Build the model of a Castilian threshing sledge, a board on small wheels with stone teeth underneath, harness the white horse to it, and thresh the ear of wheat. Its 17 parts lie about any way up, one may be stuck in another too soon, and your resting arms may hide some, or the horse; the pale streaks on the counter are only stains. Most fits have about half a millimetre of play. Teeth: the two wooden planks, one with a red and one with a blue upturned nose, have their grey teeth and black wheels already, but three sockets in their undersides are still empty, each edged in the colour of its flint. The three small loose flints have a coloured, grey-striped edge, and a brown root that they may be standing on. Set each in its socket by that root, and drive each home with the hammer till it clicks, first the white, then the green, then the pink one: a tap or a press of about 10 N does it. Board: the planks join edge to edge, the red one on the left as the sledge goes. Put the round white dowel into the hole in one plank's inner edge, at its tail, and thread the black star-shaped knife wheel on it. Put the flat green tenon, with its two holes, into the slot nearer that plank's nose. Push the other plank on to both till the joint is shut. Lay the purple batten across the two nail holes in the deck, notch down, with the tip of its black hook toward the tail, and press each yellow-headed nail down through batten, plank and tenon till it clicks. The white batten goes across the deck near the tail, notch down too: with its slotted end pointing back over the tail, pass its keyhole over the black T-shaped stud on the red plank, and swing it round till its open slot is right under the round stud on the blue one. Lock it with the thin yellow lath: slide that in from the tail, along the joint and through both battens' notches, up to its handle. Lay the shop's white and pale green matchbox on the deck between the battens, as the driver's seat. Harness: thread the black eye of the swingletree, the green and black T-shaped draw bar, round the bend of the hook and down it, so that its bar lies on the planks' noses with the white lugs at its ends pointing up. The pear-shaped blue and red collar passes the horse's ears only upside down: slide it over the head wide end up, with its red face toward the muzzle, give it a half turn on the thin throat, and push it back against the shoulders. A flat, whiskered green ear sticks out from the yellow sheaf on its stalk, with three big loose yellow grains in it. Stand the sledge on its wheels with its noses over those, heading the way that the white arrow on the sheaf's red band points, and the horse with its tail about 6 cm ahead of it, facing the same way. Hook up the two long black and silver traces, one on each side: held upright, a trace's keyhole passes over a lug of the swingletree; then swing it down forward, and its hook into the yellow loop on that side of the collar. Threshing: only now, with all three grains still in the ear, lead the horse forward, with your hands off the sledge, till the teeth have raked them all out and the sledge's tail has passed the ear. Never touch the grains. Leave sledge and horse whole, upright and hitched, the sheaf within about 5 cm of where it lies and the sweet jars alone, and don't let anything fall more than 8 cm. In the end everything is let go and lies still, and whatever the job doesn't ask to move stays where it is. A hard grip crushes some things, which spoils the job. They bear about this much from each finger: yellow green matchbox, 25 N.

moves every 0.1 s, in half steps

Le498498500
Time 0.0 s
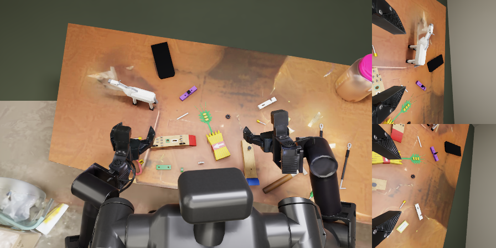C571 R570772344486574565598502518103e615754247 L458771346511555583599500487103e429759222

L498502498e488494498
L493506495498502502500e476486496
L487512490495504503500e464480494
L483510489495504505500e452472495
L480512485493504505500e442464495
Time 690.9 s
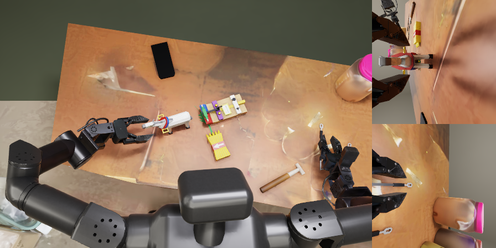C571 R654812343514550586599500484032e644708260 L466802350582550527468501595063e391707281

L440458485
L433456486
L435454488
L460470496
L485486504
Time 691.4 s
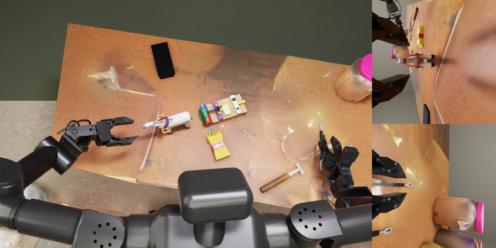C571 R654812343514550586599500484032e644708260 L454795347582551528467500595063e386703270

L500494502
L500496502
L500496502
L500496502
L500496502
L500496502
L500496502
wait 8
R499510506
R500518510
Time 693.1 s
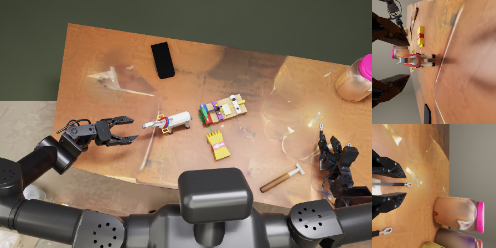C571 R654813344514549586599500484032e644709261 L454794347582550528468500595063e386703270

R498522512
R498522510
R497514506
R499512504
R503512507
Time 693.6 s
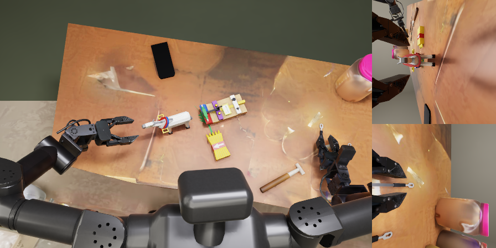C571 R654817346514550586599500484032e642713266 L454794347582550528468500595063e386703270

R499514508
R499512508
R499512506
R499510506
R499510504
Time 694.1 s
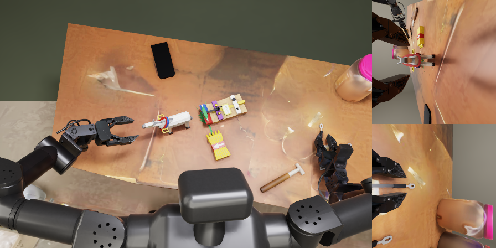C571 R654820348514550586599500484032e640715268 L454794347582550528468500595063e386703270

R501508504
R501506504
R501506504
R501506504
R499506504
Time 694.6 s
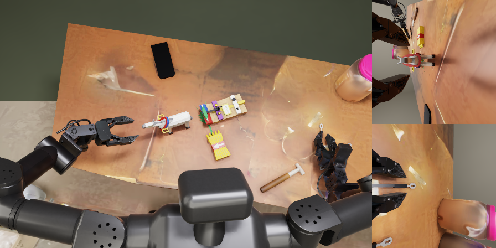C571 R654822349514550586599500484032e639717270 L454794347582550528468500595063e386703270

R501506504
R502504502
R500504502
R501506504
R501506504
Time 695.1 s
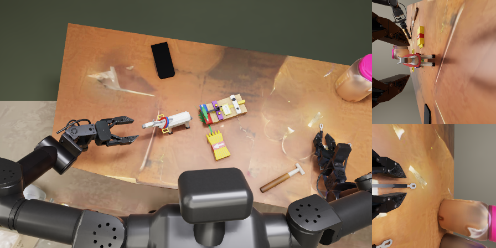C571 R654824350514550586599500484032e639719270 L454794347582550528468500595063e386703270

R501506504
R501506504
R499504504
R500502500500500500468
R500500500500500500468
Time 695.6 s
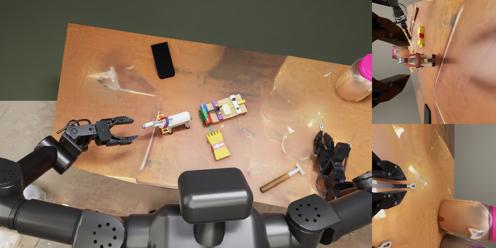C571 R654824350514549586599500484016e638720271 L454794347582550528468500595063e386703270

R500502498500500500478
R500502498500500500492
R500502498500500500492
R500502498500500500492
hold
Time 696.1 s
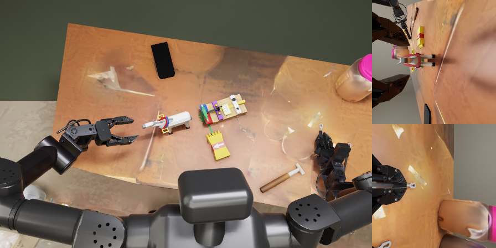C571 R654824350514549586599500484009e638719270 L454794347582550528468500595063e386703270

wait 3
R500470500
R500438500
R509414505
R509410509
R508442511
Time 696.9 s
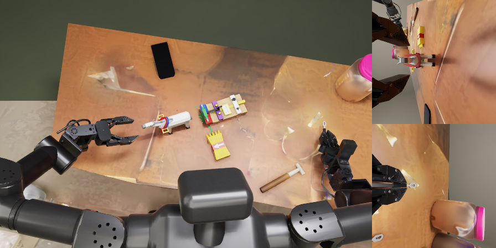C571 R654811350513550585599500485009e644707262 L454794347582550528468500595063e386703270

R508470511506504501492
R499492504
R500496502
R502496502
R502496502
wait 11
R487500504500496502491e500500500
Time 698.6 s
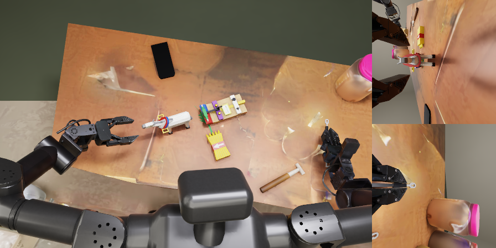C571 R654809351514549586599500484010e644706260 L454794347582550528468500595063e386703270

R451496513501486504492e500498500
R401488525501472508492e500496500
R356480530502458512492e502492500
R325464531504448513492e502492502
R301452520506440511491e502490500
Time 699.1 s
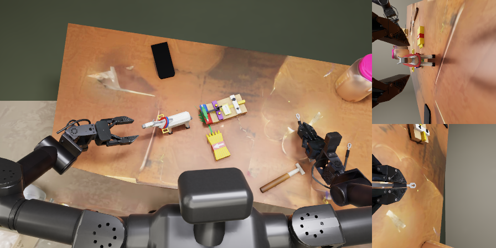C571 R620804356478547585598509520010e645704260 L454794347582550528468500595063e386703270

R287436505509432509492e502488500
R286428483509428505492e502488498
R299422465514426500491e502488498
R318424445517426495491e502488498
R346436434516430486491e503488496
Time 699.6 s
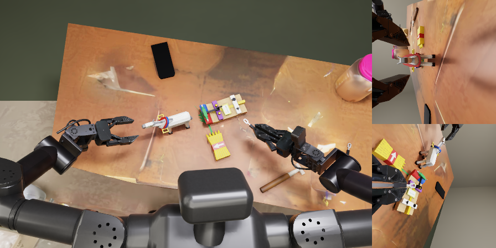C571 R568788344428542555562503578010e645702260 L454794347582550528468500595063e386703270

R377446430519434483492e503488496
R407456437520440479492e500490498
R434472445520450477491e501492496
R454476458520458479491e501494496
R473486467515468480492e501494496
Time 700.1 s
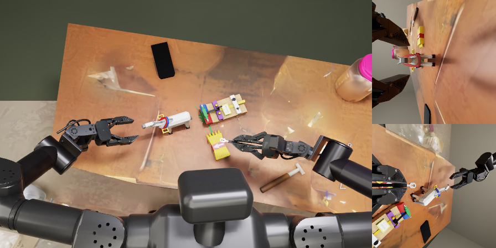C571 R548781328418551524517481597010e645700259 L454794347582550528468500595063e386703270

R485490481513478484491e501496496
R493494491507488491492e500498498
R498498498503496496491e500498500
hold
hold
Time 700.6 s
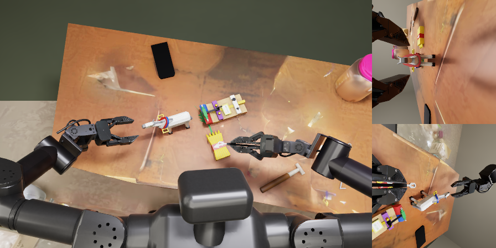C571 R546779326419555520508476597010e646699259 L454794347582550528468500595063e386703270

hold
hold
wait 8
L499474467503504507469
L498448435504508511469
L522426439509508509476
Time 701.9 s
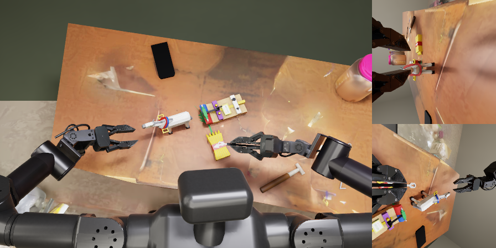C571 R547780326419555520508476597010e646699259 L454790337580556524473498596038e383701258

L546424451510508512490
L562436465509508509500
L562452477507506507500
L560466481507506507500
L563474484507508507500
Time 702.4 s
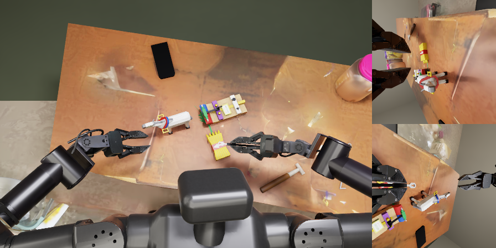C571 R547780326419555520508476597010e646699259 L467779329576561523479490597033e383702245

L567478486505508509500
L567480488505508509500
L573482489505510509500
L574488491503510509500
L572488491505510509500
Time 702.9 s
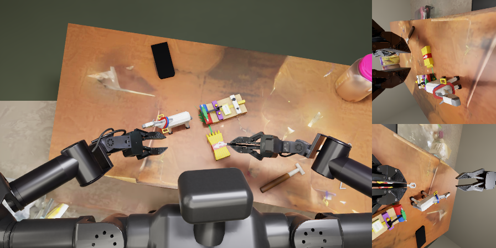C571 R547780326419555520508476597010e646699259 L484775327572566521485486598033e383699255

L572490493505510509500
L576492494505512509500
L572494495504512511500
L572496495504510511500
L575498498504510511500
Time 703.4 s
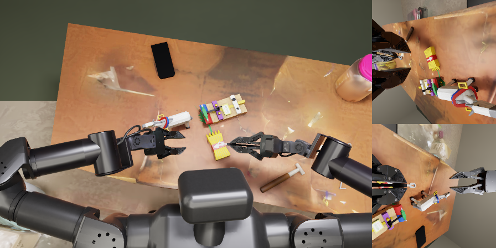C571 R547780326419555520508476597010e646699259 L503773326567572519493481598033e390692280

L574500495504512511500
L573502501504512511500
L575504502505510509500
L573506501505510509500
L563514498503508509500
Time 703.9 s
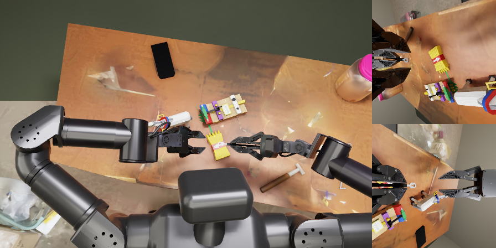C571 R547780326419555520508476597010e646699259 L519773327563576517501477597033e405686302

L553516500501506506500
L543518499501506506500
L524512500
L520510499
L520510501
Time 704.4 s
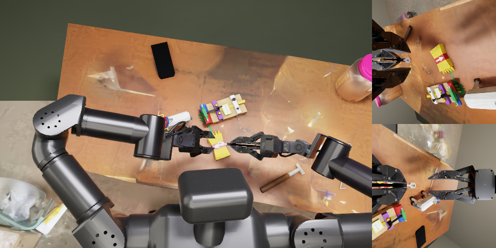C571 R547780326419555520508476597010e646699259 L528776328561578517505476597033e416686310

L520510499500502502500
L518508499
L516508500
L514508500500502502500
L514508500
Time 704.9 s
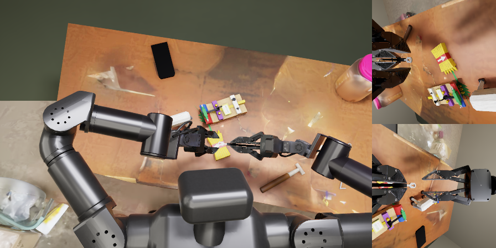C571 R547780326419555520508476597010e646699259 L532778328560578516507475597033e422686314

L514508500500502502500
L508506499
L504504499
hold
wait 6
L506508501
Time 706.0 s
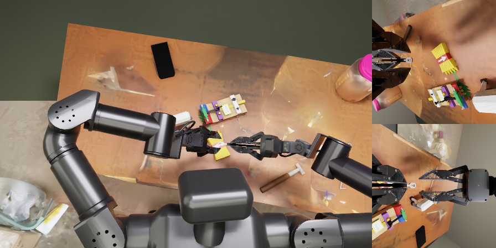C571 R547780326419555520508476597010e646699259 L534779328559579515507475597033e424687315

L512516502
L514520500
L512520500
L510516502
L506508501
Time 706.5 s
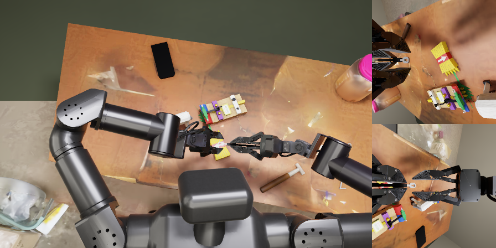C571 R547780326419555520508476597010e646699259 L537782329559579515507476597033e427689317

L506508501
L508510501
L508514499
L508512499
L504508499500500502467
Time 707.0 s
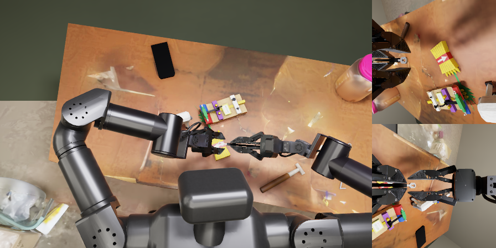C571 R547780326419555520508476597010e646699259 L539785329559579515507476597028e429690318

L502502500500500500467
L500500500500500500476
L500500500500500500486
L500500500500500500485
L500500500500500500485
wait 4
R500498502500500500518
R500498502500500500518
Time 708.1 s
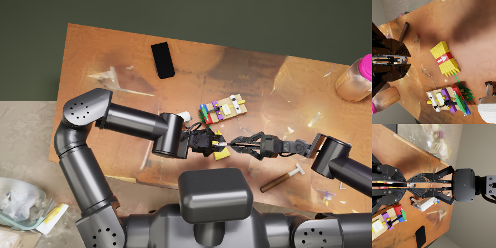C571 R547780326419555520508476597016e646699259 L539785329559579515507476597015e430690318

R500500500500500500515
R500500500500500500506
hold
hold
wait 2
R500504498516498499500
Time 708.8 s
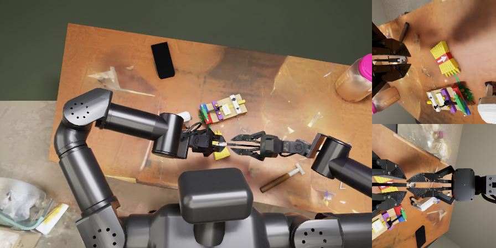C571 R547780326419555520508476597026e646699259 L539785329559579515507476597015e430690318

R498506498531498497500
R499508492517498497500
R499506492519498497500
R499504496533498497500
R497506491535496499500
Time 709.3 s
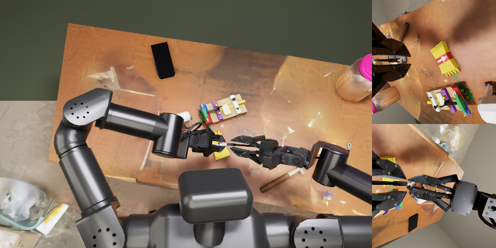C571 R546780327420550534504448585026e646700255 L539785329559579515507476597015e430690318

R499508492535496497500
R501510494535498495500
R499508494533498497500
R499510494535496497500
R499510496535496495500
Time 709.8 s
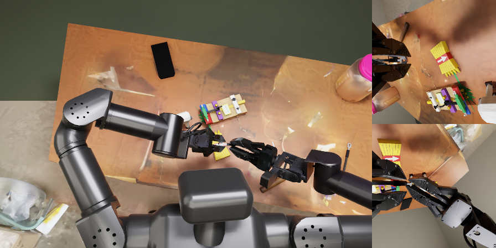C571 R546781327421538548500421561026e646701255 L539785329559579515507476597015e430690318

R499512496533496495500
R497510493533496495500
R497510493535496495500
R497510495535496497500
R497510493533496495500
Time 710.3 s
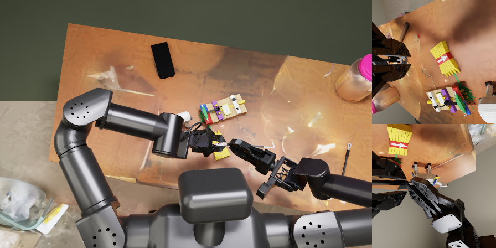C571 R546781328420522556495405530026e645702262 L539785329559579515507476597015e430690318

R499512494533496495500
R497510495535496495500
R497514493535494495500
R497512493533494495500
R497512495533496495500
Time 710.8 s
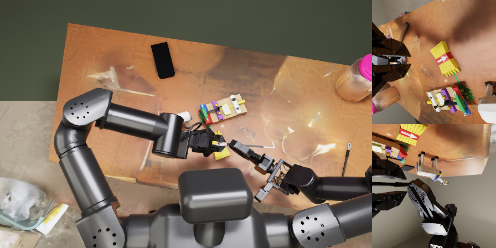C571 R546782329419507558491400500026e642705271 L539785329559579515507476597015e430690318

R497508495535496495500
R495510493535496495500
R497510495519496497500
R497510493
hold
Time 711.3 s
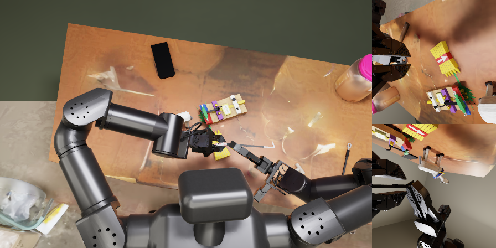C571 R545783328418496557489403477026e638711277 L539785329559579515507476597015e430690318

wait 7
R498498500
R498496502
R500496502500498500474
R500496502500500500474
R503498505500502500483
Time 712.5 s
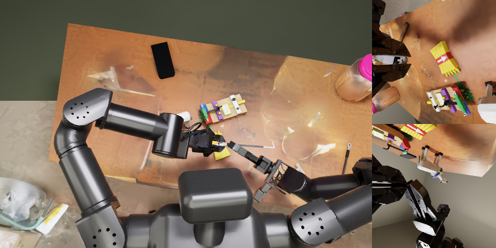C571 R545782328417496555490403477008e639711277 L539785329559579515507476597015e430690318

R504500503500502500493
R504500503500502500493
R504500503500502500493
R504500503
R504500503
R504500503
R504500503
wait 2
L498500500500500500515
L498500500500500500515
L498502500500500500513
R496500497 L498502500500500500506
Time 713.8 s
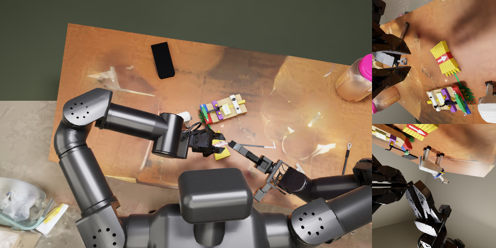C571 R546782329418496557489403477008e639710277 L539785329559579516507475597028e430690318

R496500497
R496498497
R496498497
R496498497
R496498497 L484478496
R496498497 L469456491
R496498499 L460444496
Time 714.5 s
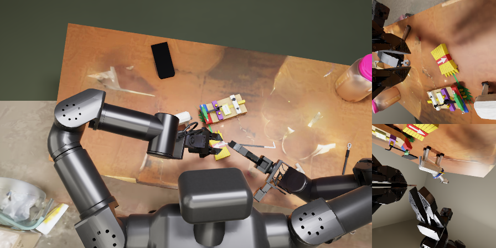C571 R546782329418496557489403477008e639710277 L535780327559579515508476597028e426687316

L460442496
L476462500
L493484505
hold
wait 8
R507498509505494495493
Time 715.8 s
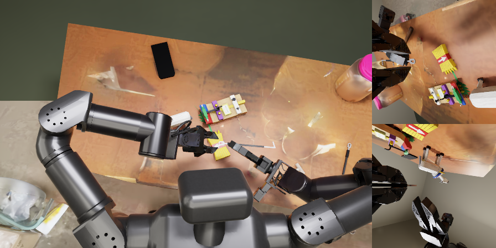C571 R545782329417496555489403477008e639710277 L531774327559579516507476597028e421682312

R513498518510488489493
R522496528512488488493
R519498523510492489493
R518498525510492489493
R516498525512488490493
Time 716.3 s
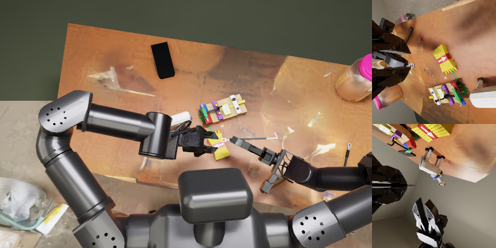C571 R548781333411499546484407467008e639706278 L531774327559579516507476597028e421682312

R517496531514488488493
R512498524510490489493
R510498526510490489493
R510500528512488490493
R510498530512488488493
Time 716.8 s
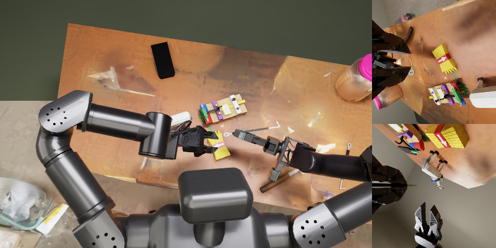C571 R550781339407503537480412457008e638704282 L531774327559579516507476597028e421682313

R506498523510490489493
R506498525509490491493
R504500527512488490493
R503500533512486488493
R502498525509490491493
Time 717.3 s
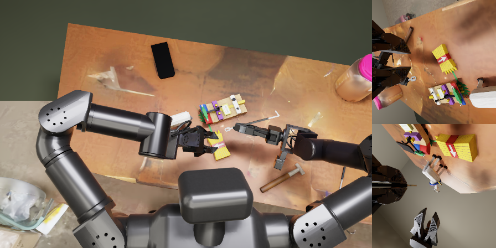C571 R551781345404510527477418447008e635701287 L531774327559579516507476597028e421682313

R502498527510490489493
R502502527512488488493
R499500532514486488493
R500500524509490491493
R498500524509490491493
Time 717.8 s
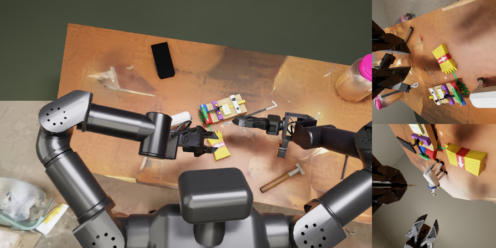C571 R551781352403517518476426437008e631699294 L531774327559579516507476597028e421682313

R496502526510488489493
R495502532512486488493
R496500526509490491493
R496502524509490491493
R494506523512486488493
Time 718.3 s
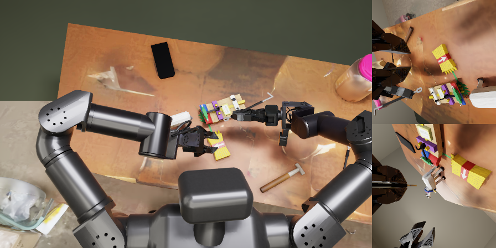C571 R549781357403523510477433429008e626698299 L531774327559579516507476597028e421682313

R491504529512486488493
R492500523509490491493
R492502523509490491493
R492506525512488490493
R488506526512486488493
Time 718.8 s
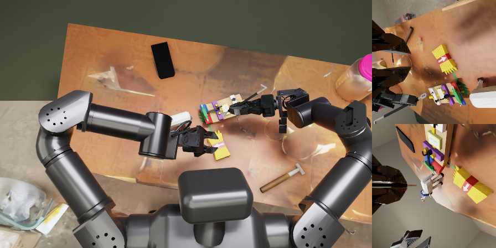C571 R547783364406533501480444420008e619697306 L531774327559579516507476597028e421682313

R491504521509490491493
R491504521509490491493
R490506523510488487493
R486508524512486488493
R489504521509488491493
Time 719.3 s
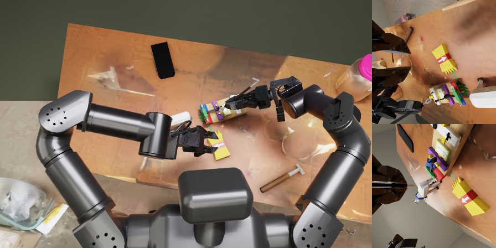C571 R544784369409541495483452414008e613697311 L531774327559579516507476597028e421682313

R489508519509490491493
R487510518510488489493
R482510522512486488493
R487508516509490491493
R488510514509490491493
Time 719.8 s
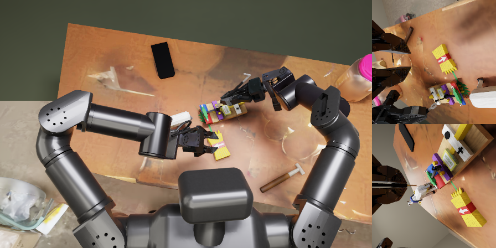C571 R540785374414549489489462408008e606697315 L531774327559579516507476597028e421682313

R487514516510488487493
R481512519512486488493
R486510514509488491493
R486512512507490491493
R484516514510488489493
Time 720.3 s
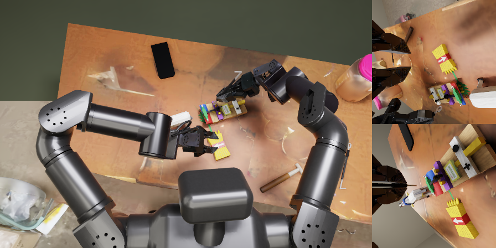C571 R535788378421559485497472404008e597698319 L531774327559579516507476597028e421682313

R479514515512486488493
R486512512509490491493
R486512510509490491493
R484516510510488487493
R476516510510486487493
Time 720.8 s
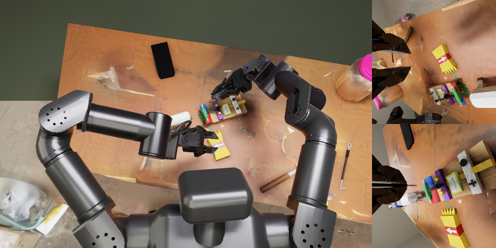C571 R530790381429568483505480402008e589699321 L531774327559579516507476597028e421682313

R482512509509488491493
R485514508509488491493
R485516508510488489493
R479516507510488489493
R483514505509490491493
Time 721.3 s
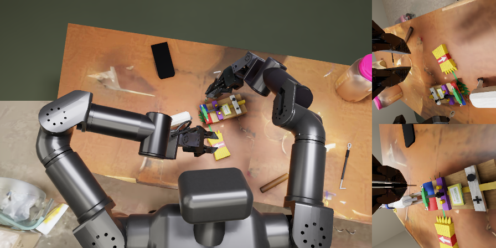C571 R526793383436575482513488402008e582700323 L531774327559579516507476597028e421682313

R483514503507490491493
R486514502507490491493
R486512500507490493493e494510499
R492510501507492495493e500510500
R485504506504496499493
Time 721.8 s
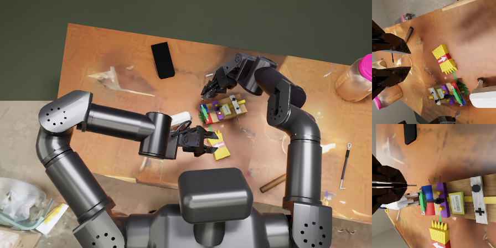C571 R522796384443580482521493403008e578701323 L531774327559579516507476597028e421682313

R491508503505496495493
R492508499503496496493
R496506497503496496493
R496508501505496495493
R494506497503494496493
